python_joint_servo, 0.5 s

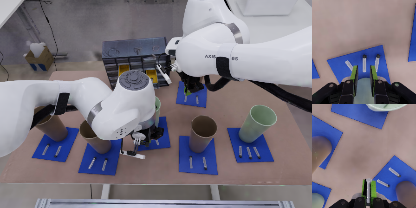R joints 17 -1 18 -116 0 116 -79, 459 -107 180, 0 0 -100, 91 42 0, 8. L joints -41 -8 -8 -142 2 136 142, 315 54 72, 6 -1 -100, 17 98 0, 21. Camera -2 1 717, 60 2 -80, 0 -100 -2
right.servo_j([0.291, -0.013, 0.309, -2.024, 0.003, 2.019, -1.379])
right.gripper.move(0.008)
left.servo_j([-0.708, -0.142, -0.138, -2.470, 0.031, 2.379, 2.472])
left.gripper.move(0.021)

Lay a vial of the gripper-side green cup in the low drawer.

right.servo_j([0.337, 0.392, 0.379, -1.524, -0.160, 1.896, -2.270])
right.gripper.move(0.000)
left.servo_j([-0.706, -0.120, -0.140, -2.478, 0.039, 2.413, 2.465])
